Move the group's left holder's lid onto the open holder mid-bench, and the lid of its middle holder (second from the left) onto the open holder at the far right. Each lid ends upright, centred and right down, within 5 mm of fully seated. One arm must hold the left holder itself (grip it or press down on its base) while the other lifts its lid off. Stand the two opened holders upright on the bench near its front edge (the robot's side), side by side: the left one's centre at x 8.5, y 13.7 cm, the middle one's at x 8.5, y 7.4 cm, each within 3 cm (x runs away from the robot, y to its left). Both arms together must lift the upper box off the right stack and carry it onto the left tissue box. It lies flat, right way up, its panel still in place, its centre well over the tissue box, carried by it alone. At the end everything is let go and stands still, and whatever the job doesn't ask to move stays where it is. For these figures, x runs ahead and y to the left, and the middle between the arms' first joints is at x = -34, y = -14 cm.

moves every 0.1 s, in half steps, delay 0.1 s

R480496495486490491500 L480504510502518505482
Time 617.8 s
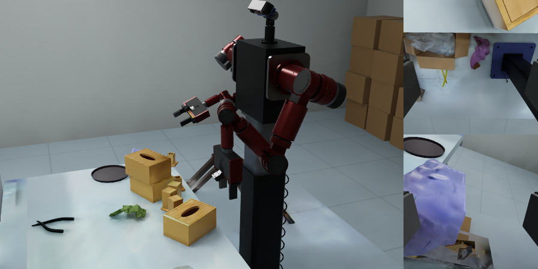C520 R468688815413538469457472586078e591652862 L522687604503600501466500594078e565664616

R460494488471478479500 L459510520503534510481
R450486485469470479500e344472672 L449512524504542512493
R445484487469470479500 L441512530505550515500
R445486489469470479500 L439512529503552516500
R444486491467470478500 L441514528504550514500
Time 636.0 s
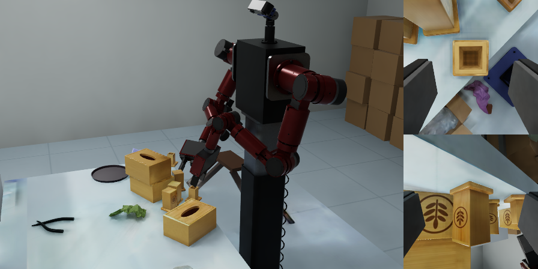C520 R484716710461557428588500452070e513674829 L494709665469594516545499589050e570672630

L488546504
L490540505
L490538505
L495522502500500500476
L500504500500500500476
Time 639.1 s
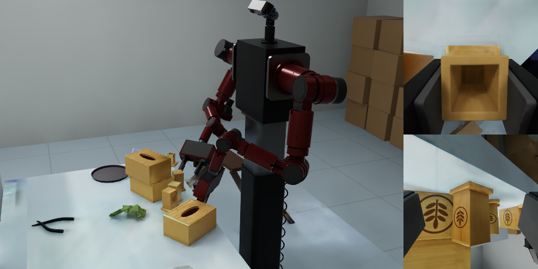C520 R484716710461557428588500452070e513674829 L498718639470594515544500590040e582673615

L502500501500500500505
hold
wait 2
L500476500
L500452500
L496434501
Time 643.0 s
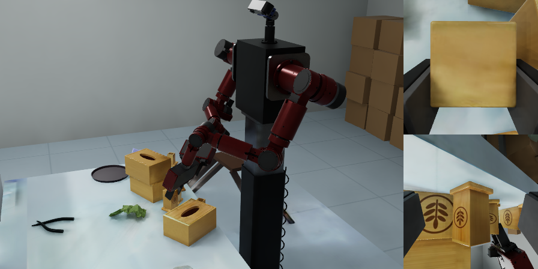C520 R484716710461557428588500452070e513674829 L471711646465590525557500582042e561662618

L538502477498494499500
L543502481500490500500
L548502485500488500500
L544504513500484500500
L539504539500482500500
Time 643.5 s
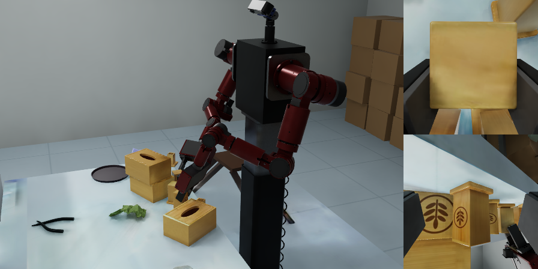C520 R484716710461557428588500452070e513674829 L482711642463591520549501587042e570668616

L534502554503492499500
L530502553
L528500542
L529500533
R502480494507492498490 L517478519
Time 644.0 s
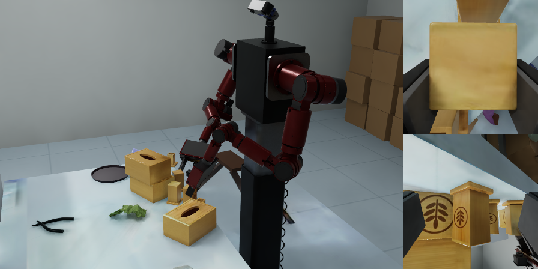C520 R484716710461557428588500452070e511673828 L490711653462591519544500590042e575673623

R502460488512482496490 L504458506
R500442481514476496500 L497444501
R498438480516474497500 L497440501
R498436476516474497500e430446463 L497438503
R497436478516474497500e439442457 L497438503
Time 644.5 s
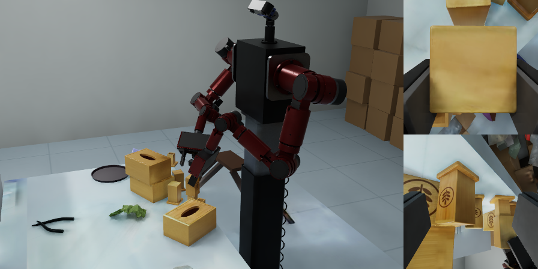C520 R485704706479570432596502472061e494661822 L492698654463591519544499590042e571671624

R500436475514474496500 L494444511499516502500
R498436476513474498500 L493450521499534502500e461474497
R499440468513478498500 L490472528499550502500e463472489
R499444461513482498500e489456435 L487492538502560501500
R500454451509486499500e513476433 L488500534500562500500
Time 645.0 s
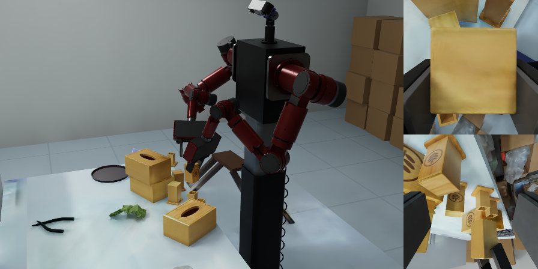C520 R486691701495579439600501493061e483647810 L490688660470591530569500572042e562665622

R508464441503490497500 L488502534499564502500
R507476445 L487502536500564500500
R503482448e532496446 L487502536498564499500
R504492472e533514465 L485500537500560500500
R510498491 L487500538500558500500
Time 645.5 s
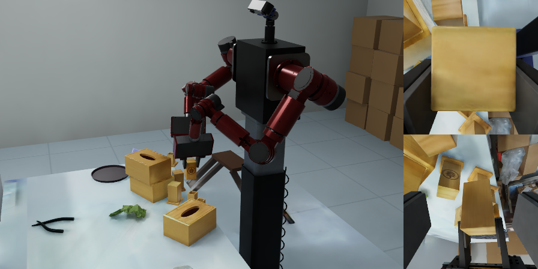C520 R486684688499581441600500498061e487642796 L488690670493591542598500519042e551654620

L492498523499532502500
L495496507500506500500
hold
hold
hold
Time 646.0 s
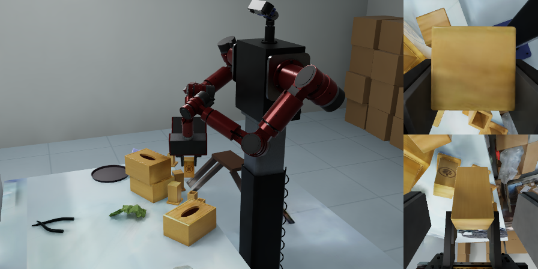C520 R486684687499581441600500499061e489643794 L487690674501591542600499499042e545648622

hold
R502518484
R501534468
R503538467
R502538469e541514468
R503536473e542514470
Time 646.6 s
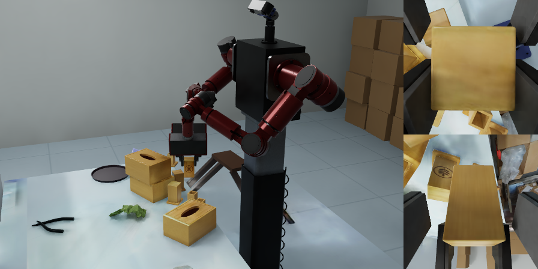C520 R486691681499581441600500499061e493643790 L487690674501591542600500499042e545648622

R509532475
R503518486500500500475
R501504496500500500475
R500500500500500500490
R500500500500500500494
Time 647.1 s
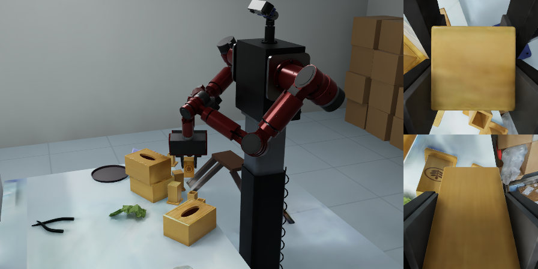C520 R487696678499581441600500499042e498645786 L486690674501591542600500499042e545648622

R500500500500500500494
R500500500500500500494
R500500500500500500504
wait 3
L500500500500500500514
L500500500500500500514
L500500500500500500505
hold
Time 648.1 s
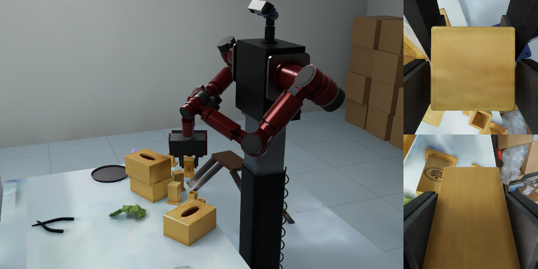C520 R487696678499581441600500499042e498645786 L487690674501591542600499499056e545648621

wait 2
L500482483
L502462465
R493498527 L499452455503490499486
R484496556 L496450452508480496486
R476498585 L488466462517464489495
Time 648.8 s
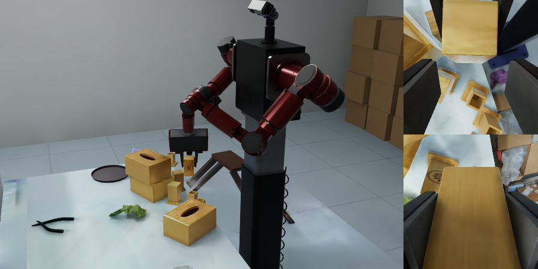C520 R485695683499581441600500499042e496648792 L487680666500589545600497506044e546647618

R470498602e486554586 L481480474522448485500
R471500606e497556588 L483492483525446483500
R477502607501504498500 L483496488525446483500
R477506608500508500500 L483498488523446483500
R479508609500510500500 L482500490525446483500
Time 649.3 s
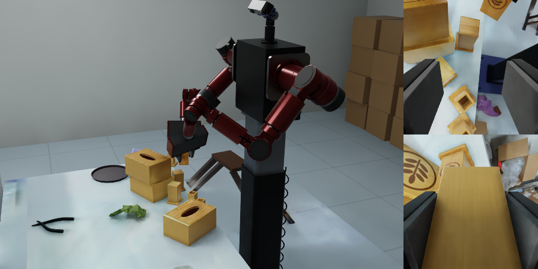C520 R480694708498581441600500498042e493659812 L482677662487579560586479547043e551651616

R484512611501514498500 L484498490525446483500
R489514610501516498500e542542587 L484498490526448481500
R491518609502516501500e553542584 L482498490525446483500
R494518606501518498500 L484500490525446483500
R493518610501518498500 L486500493525446483500
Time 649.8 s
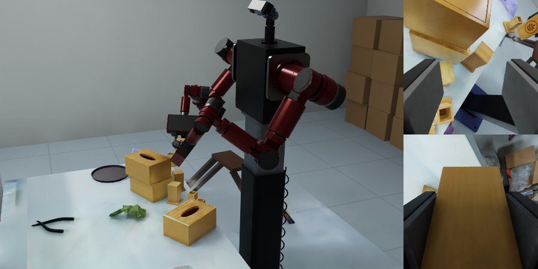C520 R476697736491581442599500484042e501668836 L477676658466568565547453574043e559661621

R493518610500518500500 L484498492525446483500e523532555
R495516594500516500500e559514567 L484498492525448483500e519526562
R496514577503512499500e555512549 L483496494525448483500
R501508539501506498500 L481498493525446483500
R500502511 L481498493527446484500
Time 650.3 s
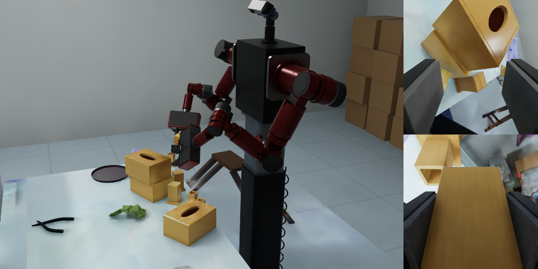C520 R474700759483581444596500471042e513671854 L472676655444561556498432573043e564668635

L478502496527448484500
L473504499525448483500
L458514511520458486500
Re510508489 L448524522516468491500
Re513508488 L451526525508484494500
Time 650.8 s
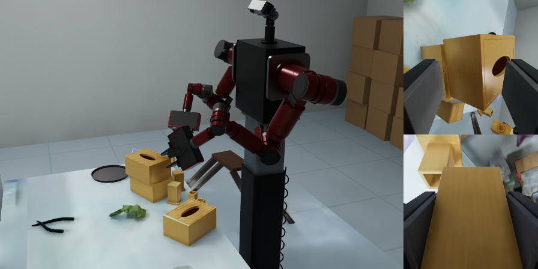C520 R474700760483581444596500471042e513671855 L463678654430560539459422546043e565669651

L454526528
L474514514e495500483
L495504502e502506484
L501502496
hold
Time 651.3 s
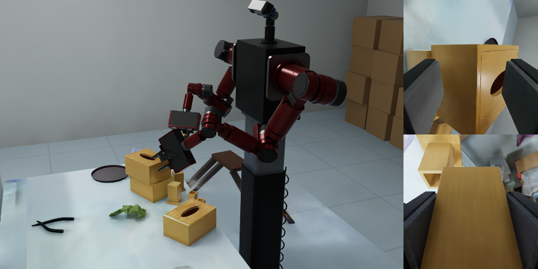C520 R474700760483581444596500471042e515672854 L456682659430560538456421543043e563667653

hold
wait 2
R477506500493500513500
R453510500487500525500
R461520508490502522500
R472524507493502514500
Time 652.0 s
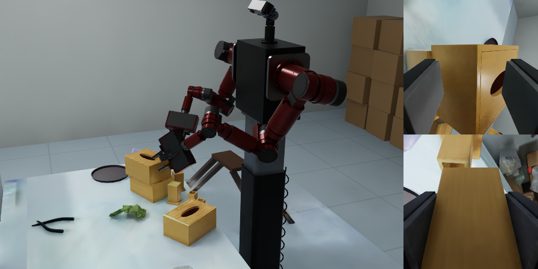C520 R468701760474575439595510471042e519672857 L456682658430560538456421543043e563667653

R488516504495500507500
R499508504e513504498
Re507504492
hold
hold
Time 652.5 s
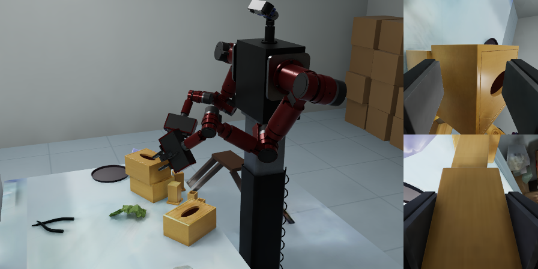C520 R465704760470572437594514470042e523673859 L456682658430560538456421543043e563667653

hold
R498502499
R498506499
R498506499
R496504499
R495502496
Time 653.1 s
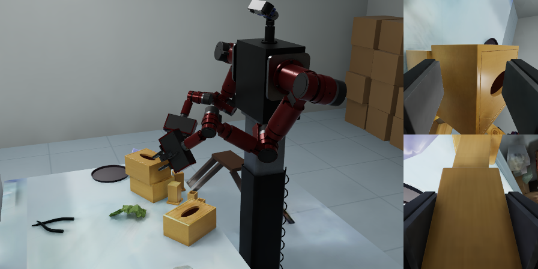C520 R465705760470572437594513470042e523673859 L456682658430560538456421543043e563667653

R495502496
R497502497
R496502499
R496502499
R497502497
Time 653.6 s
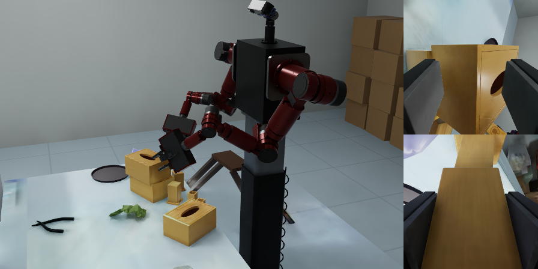C520 R464705760470572437594513470042e522673858 L456682658430560538456421543043e563667653

R497504497504500495500e493504483
R496504499506500489500
R495500496504500489500
R495500496505500491500
R497500497505500493500
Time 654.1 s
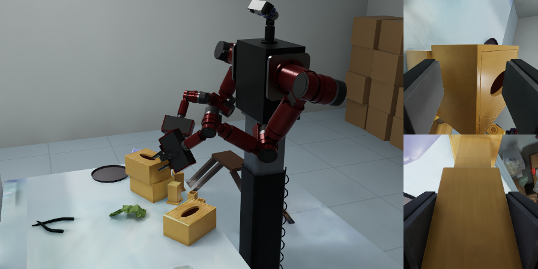C520 R463706759476577441595507471042e518673854 L456682658430560538456421543043e563667653

R497502497503500492500
R498504499503500492500
hold
hold
hold
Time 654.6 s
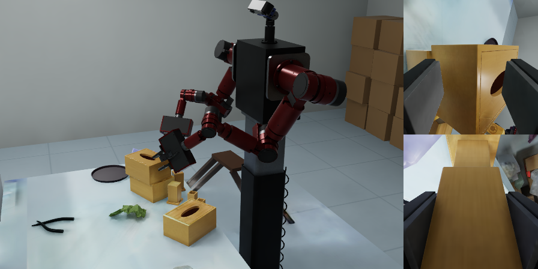C520 R463707759479579442596504471042e515673852 L456682658430560538456421543043e563667653

hold
R498514499504500495500
R498526499506500489500
R499530497503500492500
R498532499
R502530501
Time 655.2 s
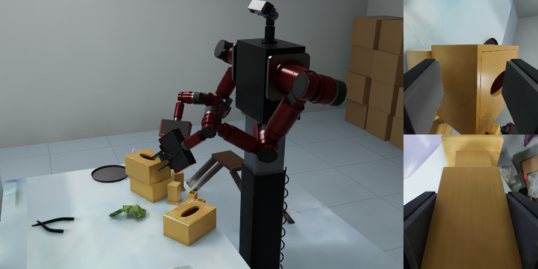C520 R463713759483581444596500471042e514673851 L456682658430560538456421543043e563667653

R502524501
R502520501
R502518501
R502510501
hold
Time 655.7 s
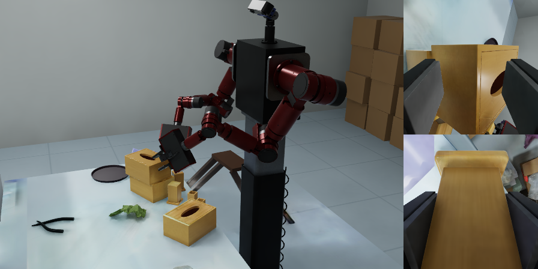C520 R463717759483581444596500471042e516673851 L456682658430560538456421543043e563667653

hold
hold
R500500500502500501517
R500500500500500500517
R501498498500500500506
